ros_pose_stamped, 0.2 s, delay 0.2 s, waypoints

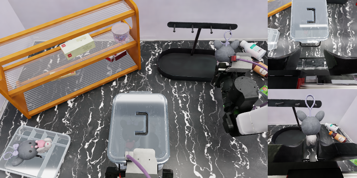R 507 -266 106, 100 -7 2, -7 -100 1, 33. L 108 17 152, 83 -2 -56, -2 -100 1, 87. Camera 4 0 705, 56 7 -83, 4 -100 -6
right_pose: {position: {x: 0.5066, y: -0.2658, z: 0.1065}, orientation: {x: 0.700, y: -0.020, z: 0.713, w: 0.027}}
right_gripper: {position: 0.0330}
left_pose: {position: {x: 0.1080, y: 0.0171, z: 0.1522}, orientation: {x: 0.882, y: -0.004, z: 0.471, w: 0.009}}
left_gripper: {position: 0.0866}

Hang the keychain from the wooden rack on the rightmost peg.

right_pose: {position: {x: 0.5054, y: -0.2684, z: 0.1086}, orientation: {x: 0.695, y: -0.029, z: 0.718, w: 0.026}}
right_gripper: {position: 0.0000}
left_pose: {position: {x: 0.1223, y: 0.0264, z: 0.1650}, orientation: {x: 0.860, y: -0.003, z: 0.511, w: -0.004}}
left_gripper: {position: 0.0876}
